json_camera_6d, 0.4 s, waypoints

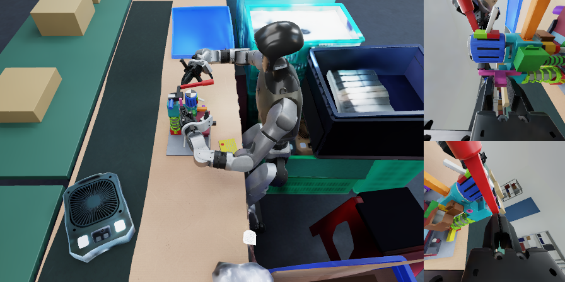R -110 -223 1092, -44 76 -48, -48 -65 -59, 0. L -107 -115 1056, -35 -73 59, 1 63 78, 19. Camera 948, 0 -61 -79
{"right": {"position": [-0.110, -0.223, 1.092], "rotation": [0.761, 0.030, -0.648, -0.477, -0.651, -0.591], "gripper": 0.000}, "left": {"position": [-0.107, -0.115, 1.056], "rotation": [0.936, -0.277, 0.216, 0.006, 0.627, 0.779], "gripper": 0.019}}

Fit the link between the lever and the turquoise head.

{"right": {"position": [-0.106, -0.218, 1.092], "rotation": [0.766, 0.013, -0.643, -0.484, -0.646, -0.590], "gripper": 0.000}, "left": {"position": [-0.105, -0.117, 1.057], "rotation": [0.938, -0.276, 0.212, 0.007, 0.624, 0.781], "gripper": 0.030}}
